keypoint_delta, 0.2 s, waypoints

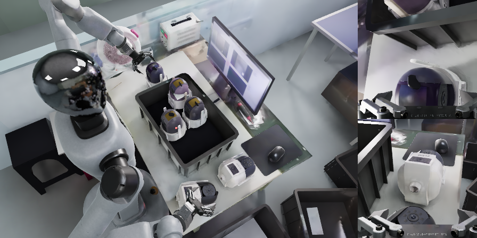R 130 1163 307, 57 58 58, 70 2 -71, 102. L -176 1142 1060, 54 84 3, -71 47 -53, 101. Camera 1346, 0 85 52, 100 0 0

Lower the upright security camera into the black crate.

L510491514482501485497513491
